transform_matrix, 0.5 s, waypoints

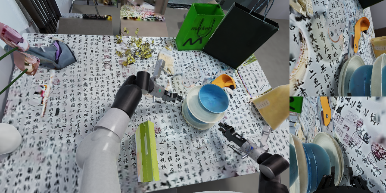R 328 -337 57, 77 22 -61, -50 -38 -77, 28. L 485 -120 59, -4 -80 -60, -24 -58 78, 28. Camera 156 206 794, 42 -20 -88, -10 -98 17
right matrix: 0.400 -0.504 0.765 0.328 -0.898 -0.382 0.218 -0.337 0.182 -0.775 -0.606 0.057; gripper: 0.028
left matrix: 0.971 -0.237 -0.038 0.485 -0.172 -0.576 -0.800 -0.120 0.168 0.783 -0.599 0.059; gripper: 0.028

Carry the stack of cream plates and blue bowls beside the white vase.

right matrix: 0.412 -0.507 0.757 0.353 -0.892 -0.394 0.222 -0.307 0.186 -0.767 -0.615 0.027; gripper: 0.027
left matrix: 0.972 -0.229 -0.046 0.461 -0.169 -0.552 -0.817 -0.158 0.162 0.802 -0.575 0.032; gripper: 0.027
